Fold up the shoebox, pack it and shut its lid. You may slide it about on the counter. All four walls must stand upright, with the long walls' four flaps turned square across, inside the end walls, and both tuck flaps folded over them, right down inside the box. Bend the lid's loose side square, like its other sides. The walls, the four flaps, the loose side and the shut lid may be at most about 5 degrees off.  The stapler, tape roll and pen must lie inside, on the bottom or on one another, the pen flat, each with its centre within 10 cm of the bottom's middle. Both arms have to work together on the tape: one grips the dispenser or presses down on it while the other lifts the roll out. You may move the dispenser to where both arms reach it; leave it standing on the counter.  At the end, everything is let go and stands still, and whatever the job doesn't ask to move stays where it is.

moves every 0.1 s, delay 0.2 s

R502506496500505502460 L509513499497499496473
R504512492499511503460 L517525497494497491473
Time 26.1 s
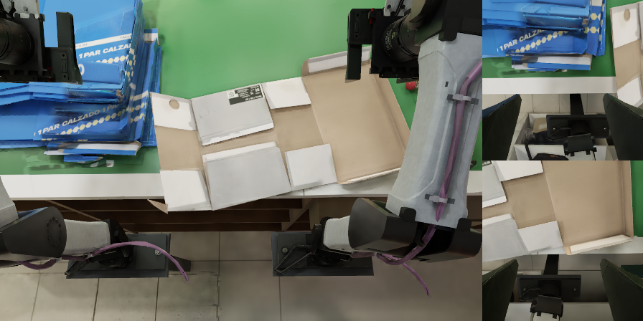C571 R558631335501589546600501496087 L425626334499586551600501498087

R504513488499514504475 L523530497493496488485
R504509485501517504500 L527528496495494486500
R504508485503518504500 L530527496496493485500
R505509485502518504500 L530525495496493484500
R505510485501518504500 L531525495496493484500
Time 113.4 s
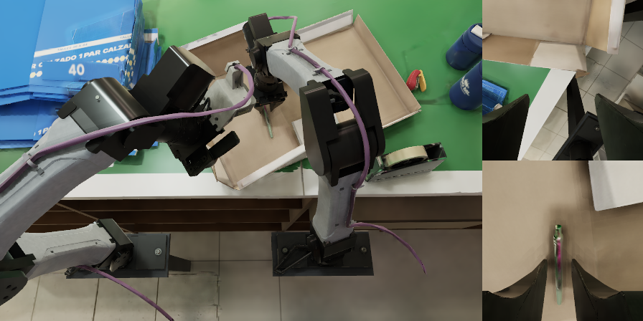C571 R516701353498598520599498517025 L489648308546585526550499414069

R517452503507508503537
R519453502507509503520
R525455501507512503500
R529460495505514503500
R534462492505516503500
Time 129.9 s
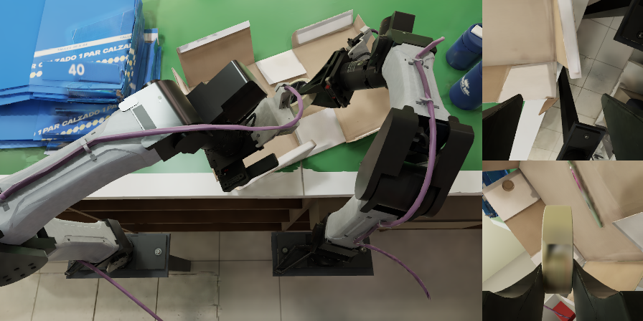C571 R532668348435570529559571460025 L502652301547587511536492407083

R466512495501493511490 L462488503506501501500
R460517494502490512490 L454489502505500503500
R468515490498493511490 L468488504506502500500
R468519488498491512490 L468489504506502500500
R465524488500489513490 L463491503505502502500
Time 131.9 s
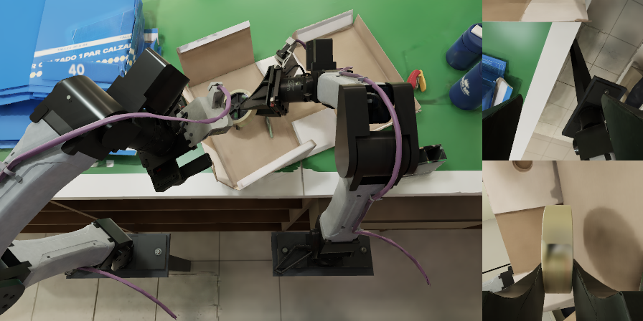C571 R501685349413545520545589495025 L475649301537592514539499408083

R494509486493499503490
R494509486494499502490
R494508487494498502490
R494508486494498502490
R495508487494498502490
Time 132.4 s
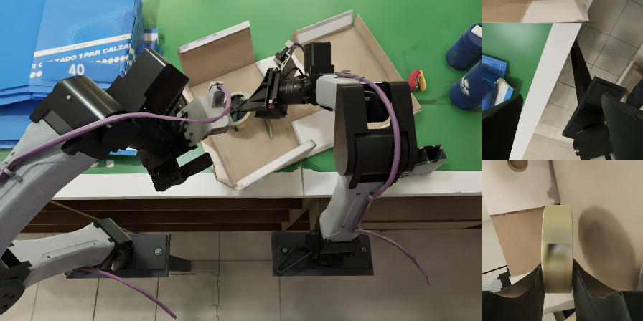C571 R501686348413545519545589495025 L476649301537592515539499408083

R495508487494498502490
R496506489495498502490
R497503492496499502490
R498500496
R499500498
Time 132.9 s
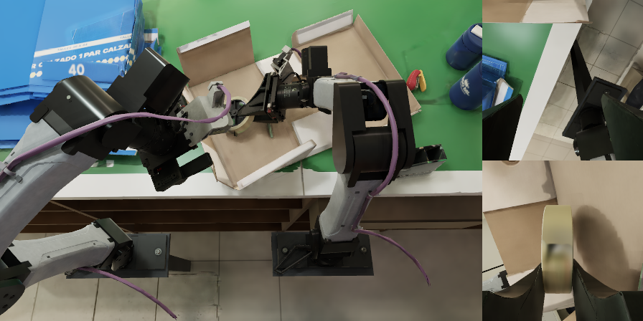C571 R500688346412545516544589492025 L476649301537592515539499408083

hold
hold
hold
R500500500501500500528
R500500500501500500528
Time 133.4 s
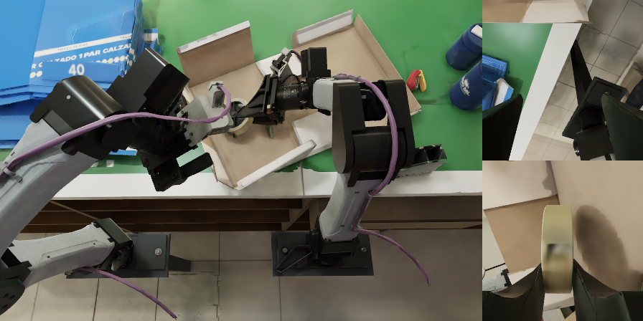C571 R499688345412544515543590490025 L476649301537592515539499408083

R500500501501500500521
hold
R507497500
R513494498
R519491499
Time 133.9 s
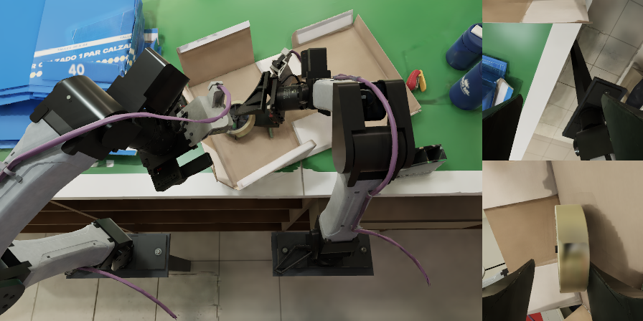C571 R499688344411544515543590490052 L476649301537592515539499408083

R522486504506500499500
R524477507509500499500
R525468510511499499500
R528458511514499499500
R530450513517499499500
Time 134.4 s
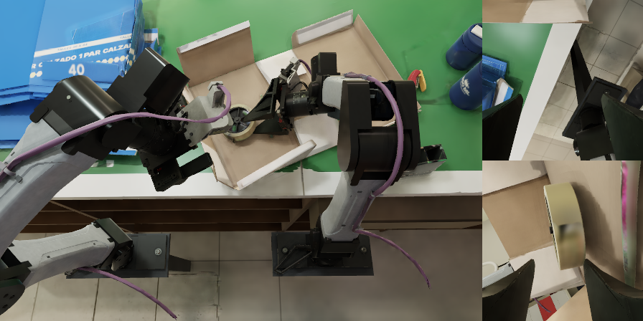C571 R506688340412546510543588479052 L476649301537592515539499408083

R536455515518499495518
R540462517518498491518
R533475516518498490511
R536487518517498486500
R541494516513498482500
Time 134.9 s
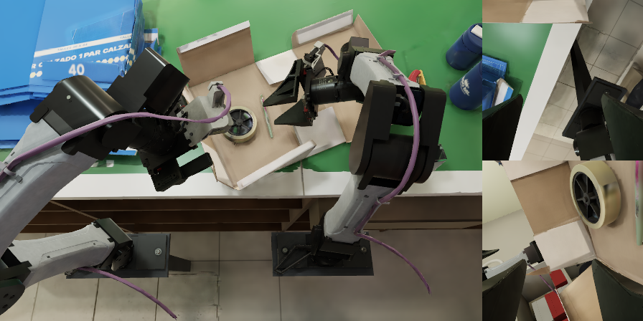C571 R517673342412546513543588480069 L476649301537592515539499408083

R545496518512499480500
R548501518510499479500
R550505516507499478500
R550505516507500478500
R551504516507500478500
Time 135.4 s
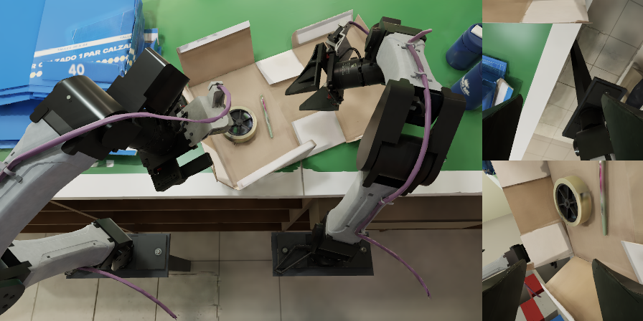C571 R531670347421559518558581489069 L476649301537592515539499408083

R552503515505500478500
R551503515504500479500
R552503515504500478500
R553502514504500478500
R552501513504500478500
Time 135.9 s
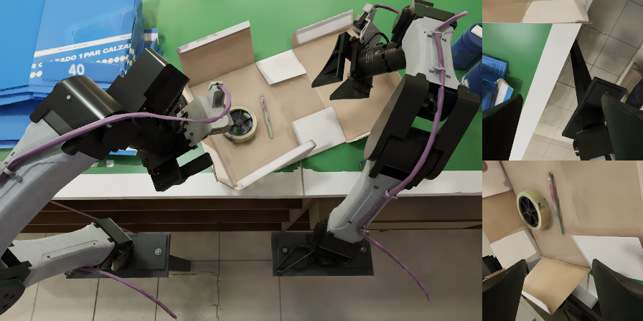C571 R548672354436573523574567492069 L476649301537592515539499408083

R554501513503500478500
R555501512503500478500
R554501512503501478500
R554500511503501478500
R555499511502501478500
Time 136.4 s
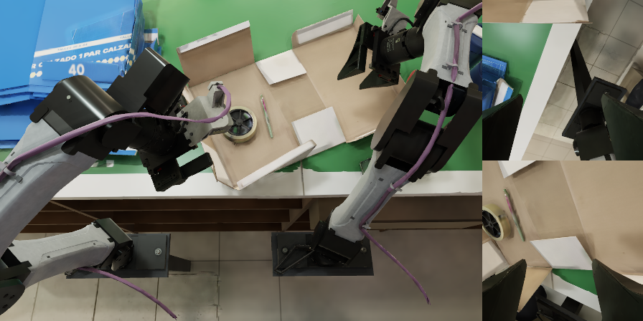C571 R564673360454584528587549494069 L476649301537592515539499408083

R555499512502501479500
R556502512502501480500
R556504511502501481500
R556505511502501481500
R556506511501501482500
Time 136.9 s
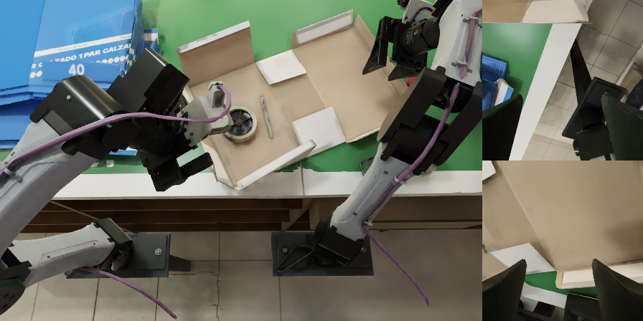C571 R581675366473591532595530494069 L476649301537592515539499408083

R556507512501501483500
R556508512501501484500
R543505507501501488500
R540505505501500488500
R539503506502500487500
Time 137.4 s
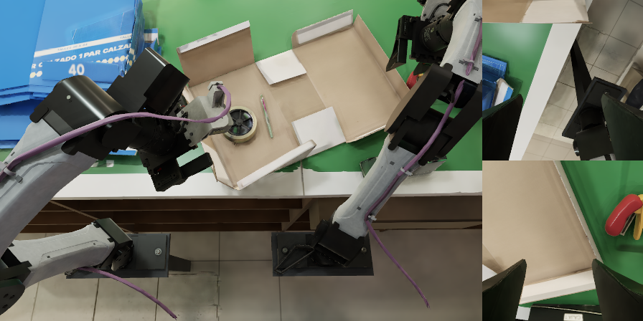C571 R598680371488593534599516493069 L476649301537592515539499408083

R540503508502500487500
R537503504500501489500
R531502503500501490500
R527502501500501491500
R524501501500501492500
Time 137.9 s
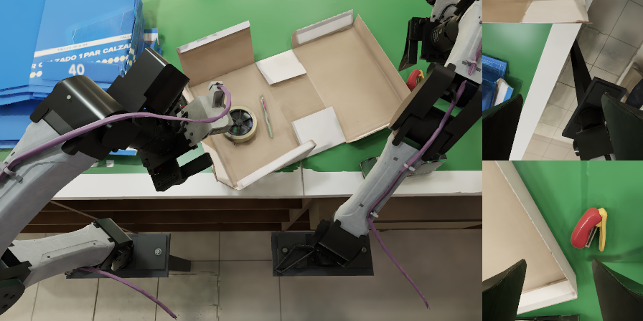C571 R608684375496593536600507493069 L476649301537592515539499408083

R522502501500501494500
R522503501500501494500
R521502500500501494500
R521501500501501494500
R521500501501501494500
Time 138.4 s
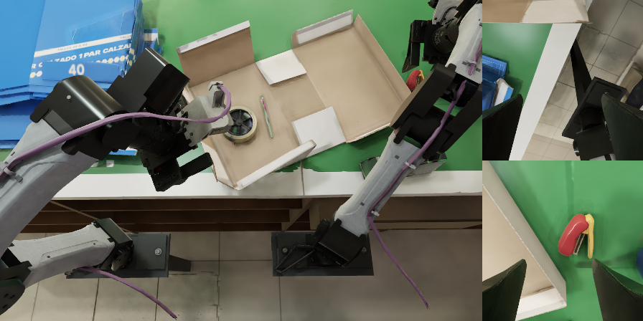C571 R612687376498593536600504493069 L476649301537592515539499408083

R518499499500501494500
R516499498500501495500
R515497499500501495500
R514496497499501495500
R513496497499501496500
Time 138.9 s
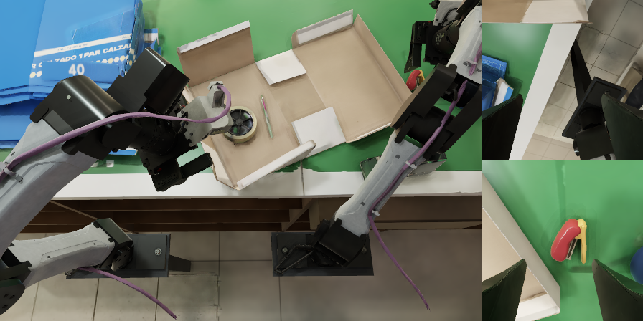C571 R614688377500593537600503493069 L476649301537592515539499408083

R513496497499501495500
R511497497500501496500
R508498498
R504498499
R501498500
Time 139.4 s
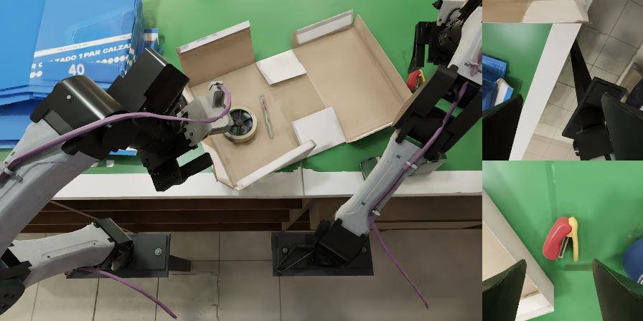C571 R616688376503593536600500492070 L476649301537592515539499408083

R500498501
R499498501
R499498501
R499498501
R499498500
R499498500
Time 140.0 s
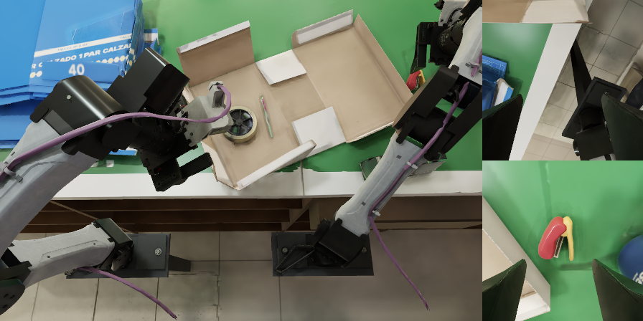C571 R617688376504593536600499492070 L476649301537592515539499408083

R499498500
R499498500
hold
R499498500
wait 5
R499506503
R499514505
R498520504
R497524500498500502500
R496520499497500502500
R496519498497500502500
R497521499498500502500
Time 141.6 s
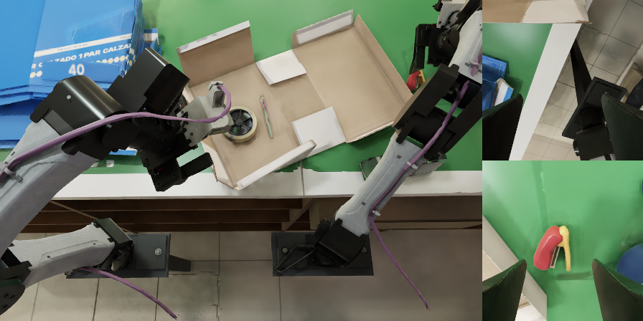C571 R619691378506592538600497492070 L476649301537592515539499408083

R496523498497500502500
R495520497497500502500
R496519498497500502500
R496519498497500502500
R496520499
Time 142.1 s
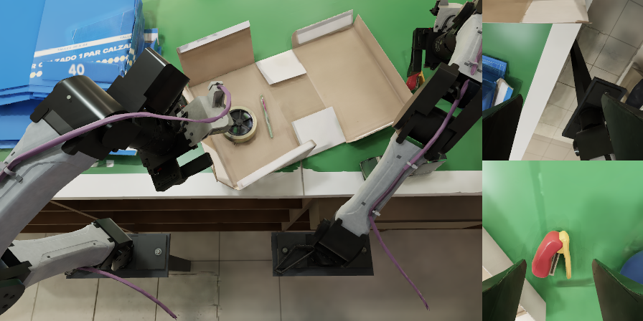C571 R619695378506592538600497492070 L476649301537592515539499408083

R496520498497500502500
R495518497497500503500
R496515498497500502500
R496515497497500502500
R496515498497500502500
